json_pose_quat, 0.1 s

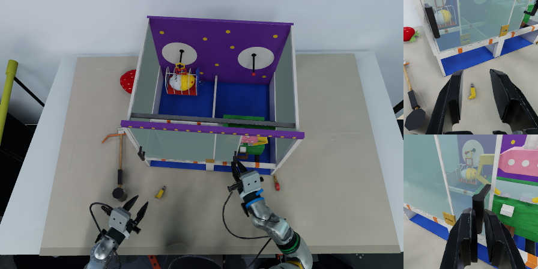R 335 -106 189, 92 35 -15, 35 -94 0, 13. L 232 181 170, 83 -49 -27, -51 -86 -2, 31. Camera 75 -10 1044, 39 1 -92, -2 -100 -1
{"right": {"position": [0.335, -0.106, 0.189], "rotation": [0.117, -0.747, -0.136, -0.640], "gripper": 0.013}, "left": {"position": [0.232, 0.181, 0.170], "rotation": [0.155, 0.768, -0.216, 0.583], "gripper": 0.031}}

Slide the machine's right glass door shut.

{"right": {"position": [0.332, -0.145, 0.188], "rotation": [0.109, -0.750, -0.129, -0.639], "gripper": 0.009}, "left": {"gripper": 0.032}}
